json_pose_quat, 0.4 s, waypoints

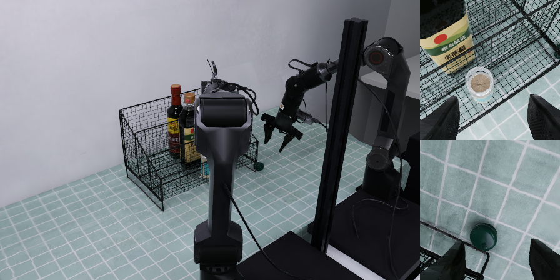R 313 -202 87, 22 13 -97, -92 -31 -25, 49. L 315 59 213, 50 -36 -78, -58 -82 1, 50. Camera -473 694 735, 69 -55 -48, -62 -78 0
{"right": {"position": [0.313, -0.202, 0.087], "rotation": [0.118, -0.808, 0.575, -0.053], "gripper": 0.049}, "left": {"position": [0.315, 0.059, 0.213], "rotation": [0.104, 0.900, -0.285, 0.312], "gripper": 0.050}}

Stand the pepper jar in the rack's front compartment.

{"right": {"position": [0.306, -0.218, 0.096], "rotation": [0.088, -0.865, 0.486, -0.092], "gripper": 0.050}, "left": {"position": [0.312, 0.059, 0.217], "rotation": [0.108, 0.901, -0.286, 0.309]}}
